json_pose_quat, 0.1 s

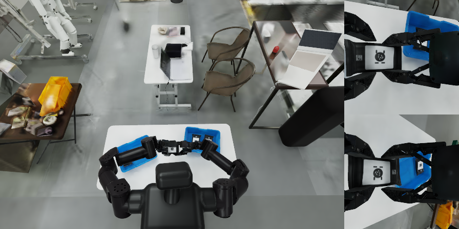R 440 -10 179, 14 74 -65, 98 0 21, 58. L 441 26 190, 21 -35 -91, -98 -1 -22, 72. Camera -114 -18 1574, 54 1 -84, -1 -100 -2
{"right": {"position": [0.440, -0.010, 0.179], "rotation": [0.218, -0.612, -0.672, -0.354], "gripper": 0.058}, "left": {"position": [0.441, 0.026, 0.190], "rotation": [0.049, 0.680, -0.703, 0.202], "gripper": 0.072}}

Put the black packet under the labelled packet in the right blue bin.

{"right": {"position": [0.441, -0.013, 0.180], "rotation": [0.217, -0.614, -0.672, -0.354], "gripper": 0.042}, "left": {"position": [0.440, 0.031, 0.189], "rotation": [0.048, 0.683, -0.702, 0.196], "gripper": 0.074}}
